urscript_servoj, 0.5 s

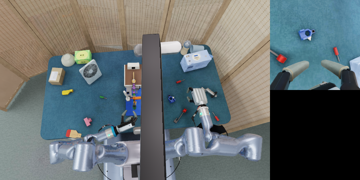R joints -9 -67 27 -113 94 -60 163, 329 -351 184, 36 33 -87, 93 -6 36, 21, tips 3 76 130, 5 122 137, -7 87 84, -25 86 81, -44 91 80. L joints -9 -100 -15 -84 -18 -57 278, 246 38 185, 98 -20 2, -20 -98 2, 35, tips -1 65 137, 1 123 144, 11 83 87, 29 84 82, 48 90 80. Camera -38 22 1253, 37 -2 -93, -8 -100 -1
servoj([-0.1629, -1.1681, 0.4637, -1.9635, 1.6399, -1.0532, 2.8396]) # right
rq_move(201) # right
set_thumb([0.003, 0.076, 0.130]) # right
set_index([0.005, 0.122, 0.137]) # right
set_middle([-0.007, 0.087, 0.084]) # right
set_ring([-0.025, 0.086, 0.081]) # right
set_little([-0.044, 0.091, 0.080]) # right
servoj([-0.1554, -1.7397, -0.2691, -1.4725, -0.3099, -0.9907, 4.8560]) # left
rq_move(164) # left
set_thumb([-0.001, 0.065, 0.137]) # left
set_index([0.001, 0.123, 0.144]) # left
set_middle([0.011, 0.083, 0.087]) # left
set_ring([0.029, 0.084, 0.082]) # left
set_little([0.048, 0.090, 0.080]) # left

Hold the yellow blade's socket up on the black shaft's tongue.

rq_move(190) # right
servoj([-0.0422, -1.7304, -0.3281, -1.3545, -0.3331, -1.1370, 4.7615]) # left
rq_move(147) # left
